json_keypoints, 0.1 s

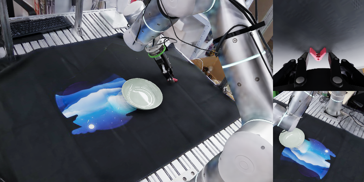R 542 -374 14, -42 -52 -75, 78 -62 0, 41. Camera -19 481 792, 49 -54 -69, -55 -80 24
{"arm": {"points": [592.1, -312.0, 103.0, 518.2, -355.4, 13.6, 566.2, -393.5, 13.5]}}

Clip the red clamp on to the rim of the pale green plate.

{"arm": {"points": [593.0, -309.6, 103.7, 535.3, -366.1, 14.3, 551.8, -379.0, 14.3]}}
